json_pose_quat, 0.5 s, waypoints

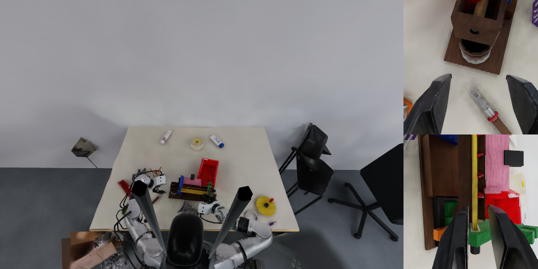R 291 -53 131, 68 54 -50, 64 -11 76, 15. L 350 196 85, 14 -57 -81, -98 -20 -3, 53. Camera -49 -47 1061, 65 3 -76, 6 -100 1
{"right": {"position": [0.291, -0.053, 0.131], "rotation": [0.096, 0.560, 0.659, 0.492], "gripper": 0.015}, "left": {"position": [0.350, 0.196, 0.085], "rotation": [0.184, 0.734, -0.604, 0.249], "gripper": 0.053}}

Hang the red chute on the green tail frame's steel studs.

{"right": {"position": [0.291, -0.054, 0.131], "rotation": [0.096, 0.559, 0.660, 0.492], "gripper": 0.016}, "left": {"position": [0.311, 0.270, 0.078], "rotation": [0.066, 0.696, -0.706, 0.115], "gripper": 0.024}}
